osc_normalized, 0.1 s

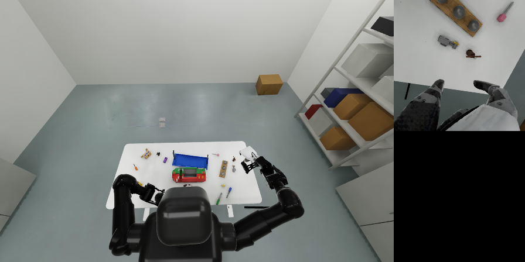R 474 -406 186, 20 8 -98, 92 33 22, 40, tips 0 119 195, 1 177 211, -15 121 160, -37 126 155, -59 132 151. L 284 -2 15, 34 -5 -94, 3 -100 7, 35, tips 5 102 200, 7 170 213, 18 115 159, 40 119 155, 62 123 151. Camera -51 -45 1141, 63 -3 -77, -3 -100 2

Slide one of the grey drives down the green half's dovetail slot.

[0.000, 0.000, 0.000, 0.000, 0.000, 0.000, 0.04, 0.000, 0.000, 0.000, 0.000, 0.000, 0.000, 0.000, 0.000, 0.000, 0.000, 0.000, 0.000, 0.000, 0.000, 0.000, 0.004, -0.001, -0.005, 0.000, 0.000, 0.000, 0.21, 0.000, 0.000, 0.000, 0.000, 0.000, 0.000, 0.000, 0.000, 0.000, 0.000, 0.000, 0.000, 0.000, 0.000, 0.000]
